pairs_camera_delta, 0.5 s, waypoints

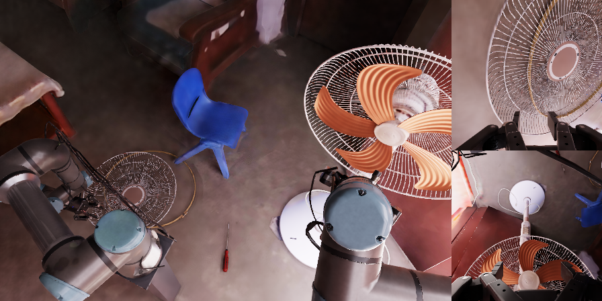R 272 80 665, 39 1 92, -79 -51 33, 88. L -634 307 1619, 61 43 67, 55 -83 3, 46. Camera 1676, 0 -54 -84

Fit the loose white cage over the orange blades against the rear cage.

R: position x=+0 y=+0 z=+0 | L: position x=-60 y=+58 z=-8 rotation rx=+1.4 ry=+0.6 rz=-7.8 grip=-1
